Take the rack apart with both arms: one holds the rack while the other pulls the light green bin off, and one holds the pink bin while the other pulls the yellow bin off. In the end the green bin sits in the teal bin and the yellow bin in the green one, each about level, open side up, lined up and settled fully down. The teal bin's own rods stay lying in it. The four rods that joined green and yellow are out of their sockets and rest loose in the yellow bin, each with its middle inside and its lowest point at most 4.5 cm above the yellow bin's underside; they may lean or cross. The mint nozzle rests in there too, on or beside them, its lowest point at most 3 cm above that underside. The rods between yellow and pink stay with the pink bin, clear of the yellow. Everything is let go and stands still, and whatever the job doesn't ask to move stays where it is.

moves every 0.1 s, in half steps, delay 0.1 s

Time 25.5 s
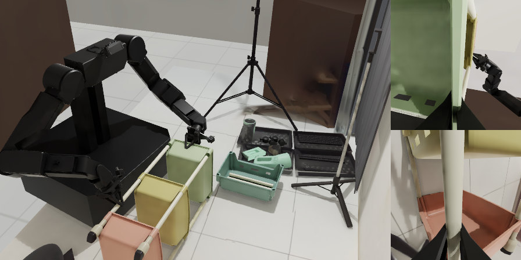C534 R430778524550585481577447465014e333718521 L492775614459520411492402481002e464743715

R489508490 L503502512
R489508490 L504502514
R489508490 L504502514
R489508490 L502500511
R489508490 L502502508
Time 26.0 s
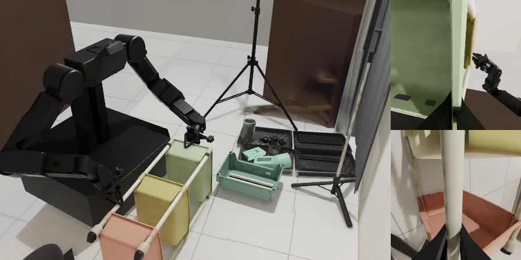C534 R430778524550585481577447465014e333718521 L491775615460520411492402482002e464743716

R489508490 L503500505
R489508490 L504500502
R489508490
R489508490
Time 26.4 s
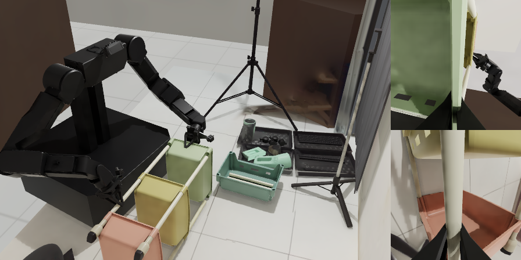C534 R430778524550585481577447465014e333718521 L492775616460521411492402481002e463743717

R490508492
R489508490
R489508490 L510500520498502501499
R489508490 L522498540495504503499
R489508490 L530490545
R490508492 L530482538502496503499
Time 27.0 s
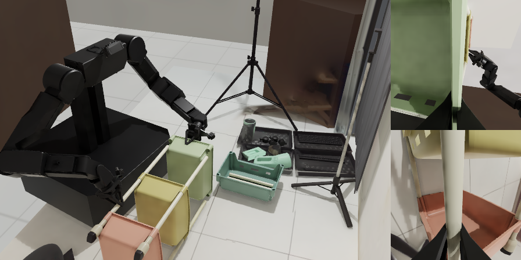C534 R430778524550585481577447465014e333718521 L494773621458518411493402484002e464740720

R489508490 L514442519
R489508490 L501408502
R489508490 L494380494496504493499
R490508492 L494372494496504493499e502484522
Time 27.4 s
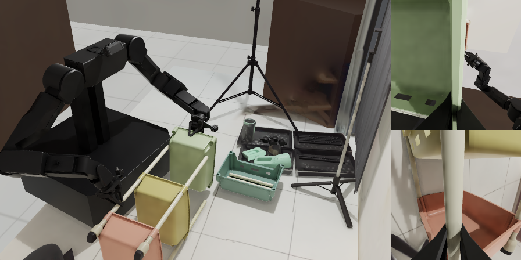C534 R430778524550585481577447465014e333718521 L497762624460518410497402482002e465736725

R489508490 L506388517496506493499e498486520
R489508490 L522402536492504491499
R490508492 L548452525502506487499
R489508490 L571486505508510479499
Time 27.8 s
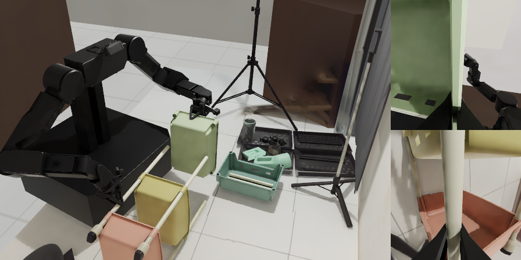C534 R430778524550585481577447465014e333718521 L499741629457517412493402484002e468731729

R490508492 L585498485506510480499e564496451
R490508492 L582510485508512483499
R490508492 L580518481509512480499
R490508492 L567516483508508486499
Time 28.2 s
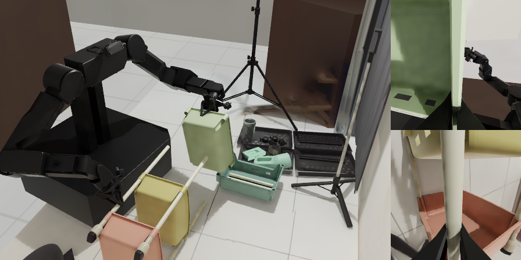C534 R430778524550585481577447465014e333718521 L512739628452530418474405481002e478727724

R490508492 L557516486508510483499e559460471
R490508492 L549526489513516476499e560452472
R490508492 L551532499518518472499
R490508492 L550526502515516472499
